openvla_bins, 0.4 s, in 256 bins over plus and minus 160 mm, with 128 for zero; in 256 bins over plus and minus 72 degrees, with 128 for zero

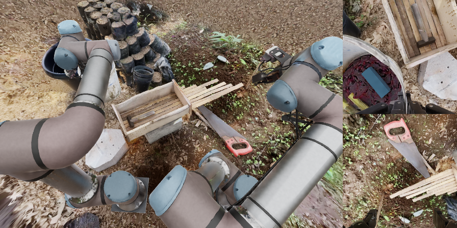R 379 -125 736, 3 5 100, -100 -1 3, 87. L -382 -149 946, 1 58 82, 7 81 -58, 5. Camera 1064, 0 -52 -85

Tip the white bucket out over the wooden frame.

128 128 128 128 128 128 254 150 90 103 112 121 173 1
